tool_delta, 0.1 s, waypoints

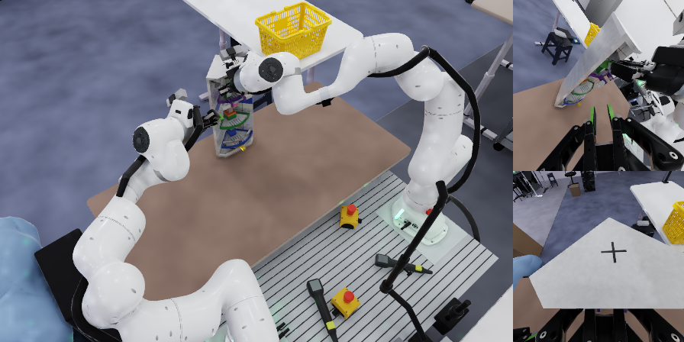R -107 848 1069, -44 65 62, 81 -1 58, 30. L -139 872 929, 51 46 72, 69 -73 -2, 30. Camera 1171, 0 78 63, 100 0 0

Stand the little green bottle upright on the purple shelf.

R498499498500500500470 L500500500501500499499
